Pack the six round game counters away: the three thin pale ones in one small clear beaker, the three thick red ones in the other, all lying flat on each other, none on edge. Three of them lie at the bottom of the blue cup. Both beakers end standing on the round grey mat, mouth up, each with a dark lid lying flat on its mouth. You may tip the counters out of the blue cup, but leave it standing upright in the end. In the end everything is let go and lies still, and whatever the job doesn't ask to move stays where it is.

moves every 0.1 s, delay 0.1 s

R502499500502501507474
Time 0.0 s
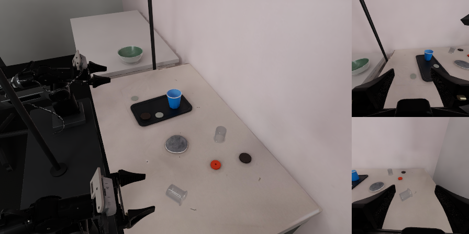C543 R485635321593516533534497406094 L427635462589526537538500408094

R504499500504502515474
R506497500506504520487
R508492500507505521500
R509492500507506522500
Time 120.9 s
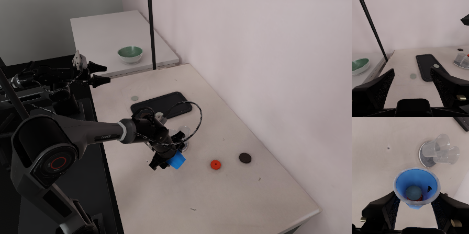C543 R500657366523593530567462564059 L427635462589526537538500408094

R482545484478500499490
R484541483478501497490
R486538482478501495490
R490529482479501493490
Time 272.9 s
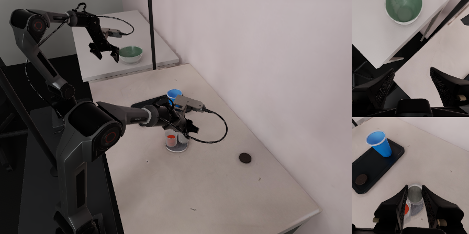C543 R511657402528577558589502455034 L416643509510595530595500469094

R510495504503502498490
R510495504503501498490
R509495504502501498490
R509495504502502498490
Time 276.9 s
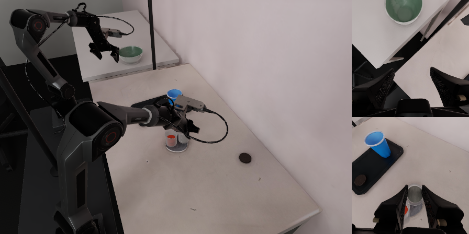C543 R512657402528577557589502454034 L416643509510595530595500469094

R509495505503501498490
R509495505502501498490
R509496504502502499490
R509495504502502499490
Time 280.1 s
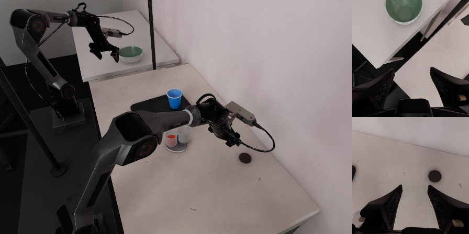C543 R553657385536588532562503422061 L416643509510595530595500469094

R539493486499510500500
R532492488499508499500
R525494491500506498500
R520496493501505498500
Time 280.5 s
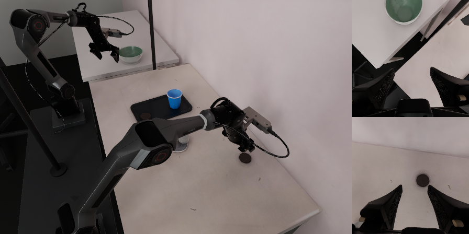C543 R562659380536590525553502416061 L416643509510595530595500469094

R517496495501503497500
R516495495501503497500
R515492495501502496500
R515491496501502496500
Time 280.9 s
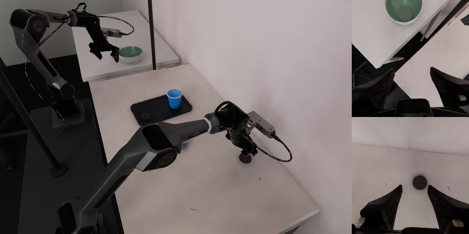C543 R564663380535590524551502414061 L416643509510595530595500469094

R514491496501502496500
R514491496501503496500
R513489495501502496500
R512487496502501496500
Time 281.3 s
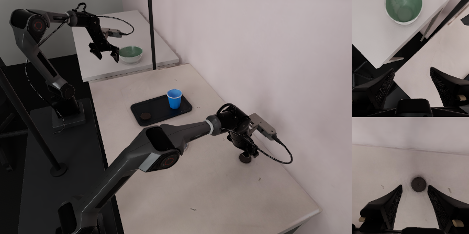C543 R566665379536591523550502413061 L416643509510595530595500469094

R510484497502501496500
R509483498502501496500
R509483499502501496500
R509484498502500496500
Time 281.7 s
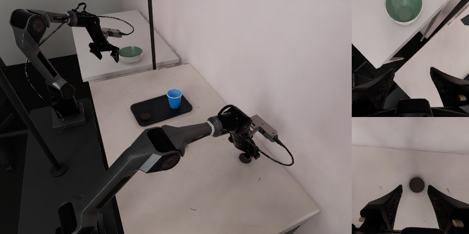C543 R567665378536591522549502413061 L416643509510595530595500469094

R508484498502500496500
R508484499502500496500
R508484499502501496500
R508484499502501496500
R508484498502500496500
R508484498502500496500
R508484498502500496500
R508484499502500496500
R508484499502500496500
R508484499502500496500
R508484499502501496500
R508484499502500496500
R506486499502500497500
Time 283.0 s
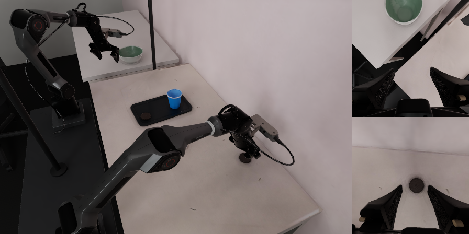C543 R567665378536590522549502413061 L416643509510595530595500469094

R506487499501500497500
R505487499501500497500
R505488499501500497500
R505489499501500497500
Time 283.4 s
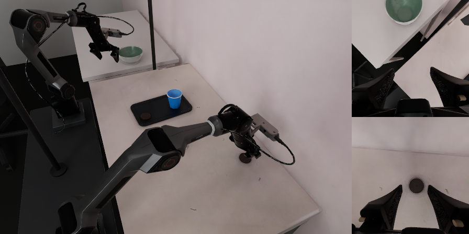C543 R568664378537590522549502413061 L416643509510595530595500469094

R505489499501500497500
R505489499501500497500
R506489498501500497500
R509499497502501496500
R511507498502501495500
R511513498502500495500
R509509498502500496500
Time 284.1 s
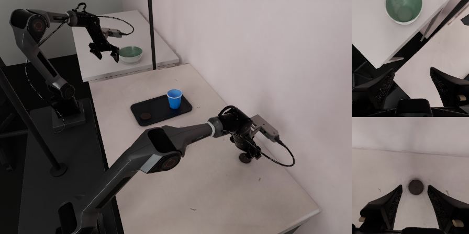C543 R569666378538589523548502413061 L416643509510595530595500469094

R507509499501500497500
R506507500501500497500
R506507500501500497500
R505504500
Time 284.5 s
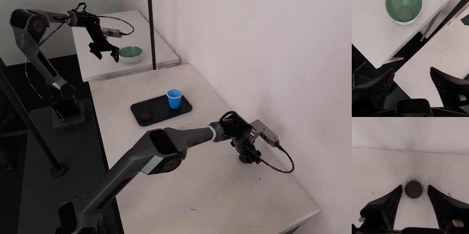C543 R570670377540589523548502412061 L416643509510595530595500469094

R504504499
R503503499
R503504499
R503504499
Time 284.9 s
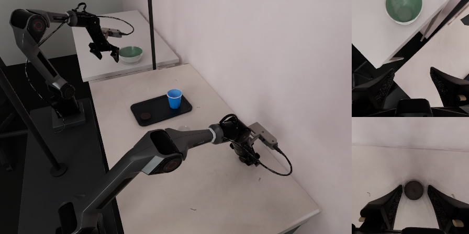C543 R570673377539589523548502412061 L416643509510595530595500469094

R503502499
R504500499
R502500498
R502500498500500499469
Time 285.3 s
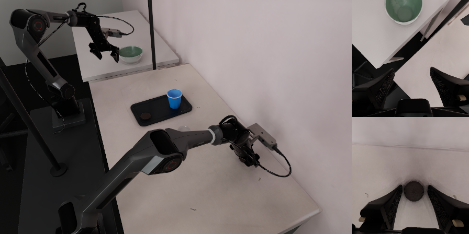C543 R570674377541588524548502412061 L416643509510595530595500469094

R502500498500500499469
R501500498500500499483
R501500499500500499488
R501500499500500499488
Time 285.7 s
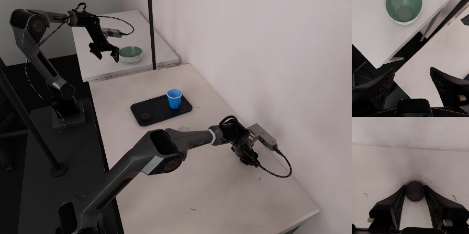C543 R570674377541588524548501412044 L416643509510595530595500469094

R501500499500500499488
hold
hold
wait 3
R497476501500499500490
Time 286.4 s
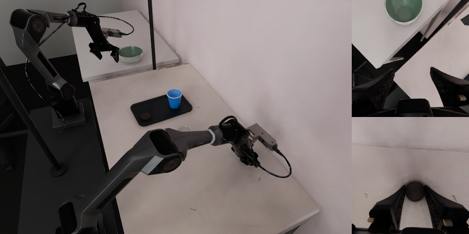C543 R570674377542588524548501412044 L416643509510595530595500469094

R493453502501498500490
R485436504501497500490
R480423508502495498490
R471436514502493498490
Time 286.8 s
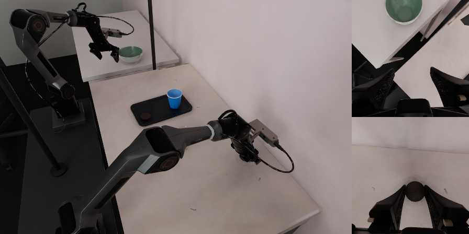C543 R568665375539589523549501413044 L416643509510595530595500469094

R462455518502492499490
R462474517501492500490
R459488517501492501490
R459492517502491500490
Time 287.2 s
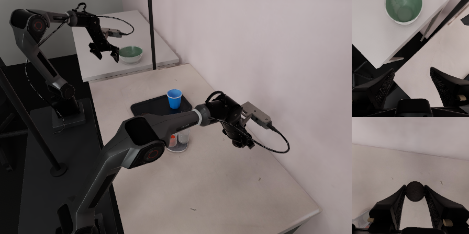C543 R556651379538589525555500417044 L416643509510595530595500469094

R457493519502491499490
R469493517503493499490
R469493517503493499490
R465495516502493499490
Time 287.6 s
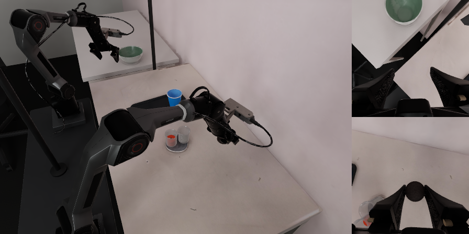C543 R545650382536589528561500421044 L416643509510595530595500469094

R459496518502492500490
R469497517502494500490
R469497516502494500490
R466499515502493500490
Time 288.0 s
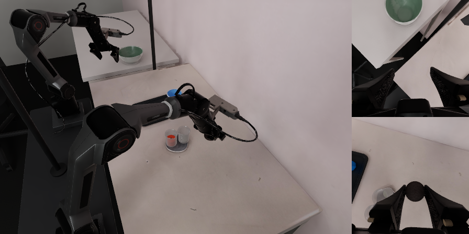C543 R533649385534589531567500426044 L416643509510595530595500469094

R459500516501492500490
R469500515501494500490
R470500515501494500490
R470501514501494500490
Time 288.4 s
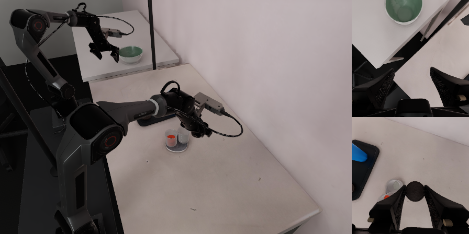C543 R522649388532588534573500431044 L416643509510595530595500469094

R469502513501494500490
R472502513501495501490
R480502511501496501490
R485506509
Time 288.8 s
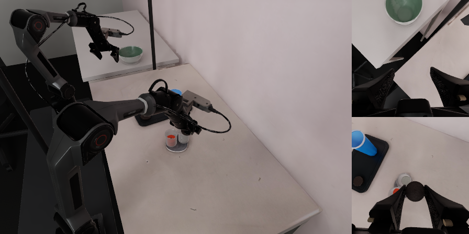C543 R513648391530588537577501436044 L416643509510595530595500469094

R488509508500498500490
R489511508
R491510508500498501490
R492509508
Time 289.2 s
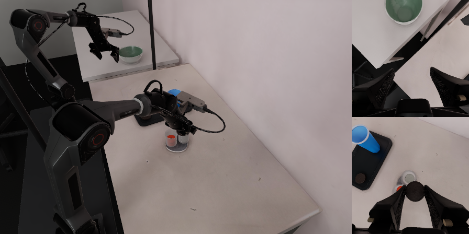C543 R509650391530588537578500437044 L416643509510595530595500469094

R493509507
R492510508500498501490
R492509507
R494507507
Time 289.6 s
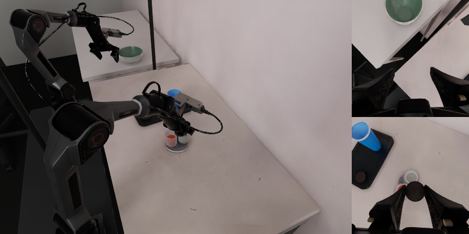C543 R507652392529588538579501438044 L416643509510595530595500469094

R496506506
R498505505
R498504505
R498504505
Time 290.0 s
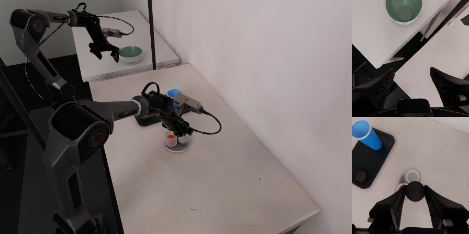C543 R507652392529588538579501439044 L416643509510595530595500469094

R498504505
R498504505
R498504505
R499504505
R500504504
R500503503
R501502503
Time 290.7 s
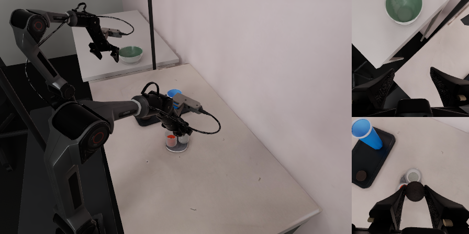C543 R506653393528588538579501439044 L416643509510595530595500469094

R501502503
R501502503
R501502503
R501502503
R501502503
R501501502
hold
